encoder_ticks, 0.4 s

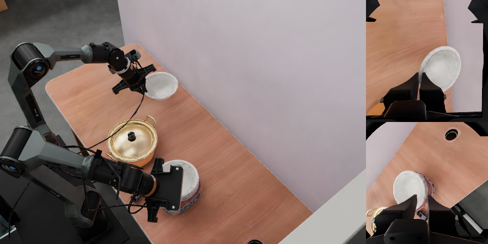R joints -47 63 -39 24 54 -11, 201 -260 141, 45 1 -89, -63 -70 -33, 25. L joints -1 95 -61 -9 39 -68, 378 153 98, 37 -8 -93, 90 -23 38, 8. Camera -38 -667 1086, 36 49 -79, 81 -59 0
1511,2762,1609,2318,2659,1926,25,2041,3129,1354,1945,2489,1274,8

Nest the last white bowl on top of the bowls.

1506,2750,1598,2311,2680,1924,25,2043,3117,1346,1955,2509,1263,6
